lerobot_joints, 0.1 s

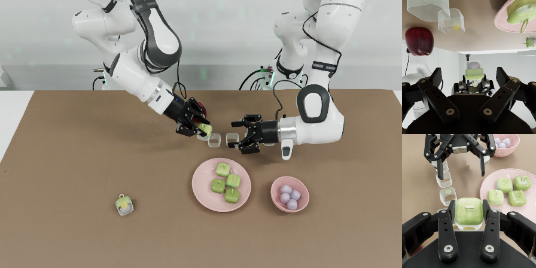R joints 11 1 20 -133 81 148 -108, 478 -21 145, 18 76 -63, 96 -27 -5, 45. L joints -3 16 -15 -122 -73 109 -44, 485 66 117, -20 -91 -36, 97 -22 2, 88. Camera 1042 -65 880, -59 3 -81, 3 100 2
{"right_j1.pos": 11.5, "right_j2.pos": 0.6, "right_j3.pos": 19.9, "right_j4.pos": -132.9, "right_j5.pos": 81.3, "right_j6.pos": 147.5, "right_j7.pos": -107.7, "right_grip.pos": 52, "left_j1.pos": -2.6, "left_j2.pos": 16.2, "left_j3.pos": -15.0, "left_j4.pos": -122.0, "left_j5.pos": -72.8, "left_j6.pos": 109.4, "left_j7.pos": -44.2, "left_grip.pos": 100}

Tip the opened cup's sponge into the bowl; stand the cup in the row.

{"right_j1.pos": 13.0, "right_j2.pos": 2.8, "right_j3.pos": 21.2, "right_j4.pos": -130.3, "right_j5.pos": 88.4, "right_j6.pos": 149.0, "right_j7.pos": -115.3, "right_grip.pos": 22, "left_j1.pos": -3.8, "left_j2.pos": 18.0, "left_j3.pos": -15.1, "left_j4.pos": -119.3, "left_j5.pos": -70.5, "left_j6.pos": 110.3, "left_j7.pos": -47.1, "left_grip.pos": 100}
